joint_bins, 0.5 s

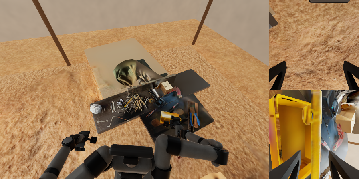R joints -45 89 -81 -115 -7 7 16, 393 -330 87, 81 16 -56, 58 -7 81, 44. L joints -93 132 -110 -134 -20 -3 -64, 125 370 140, 1 0 -100, -100 0 -1, 89. Camera -117 -14 1102, 64 3 -77, 6 -100 1

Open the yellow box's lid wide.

105 136 141 120 153 127 57 22 128 128 128 128 128 128 128 253
